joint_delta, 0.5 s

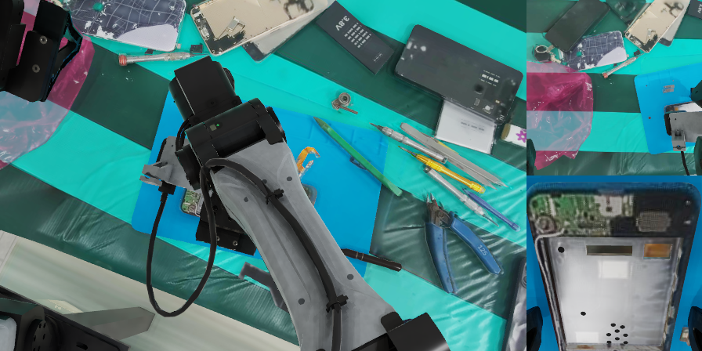R joints 50 123 92 -60 0 -49, 257 75 19, -1 -1 -100, 99 15 -1, 94. L joints 14 77 98 -84 7 12, 273 275 302, 47 -1 -88, 0 -100 2, 98. Camera 154 13 750, 18 7 -98, 40 -91 1

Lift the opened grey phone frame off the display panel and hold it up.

R503496498499503503488
